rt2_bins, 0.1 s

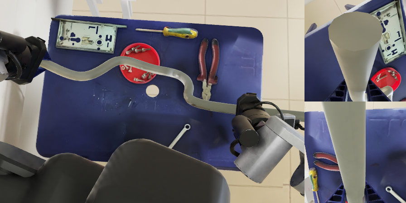R 338 -164 174, 40 5 -91, -87 -30 -40, 25. L 262 362 179, 24 -5 -97, 96 -11 24, 26. Camera 130 2 1147, 15 6 -99, 37 -93 0

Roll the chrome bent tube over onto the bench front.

0 124 126 123 130 116 129 255 123 126 122 130 116 128 255
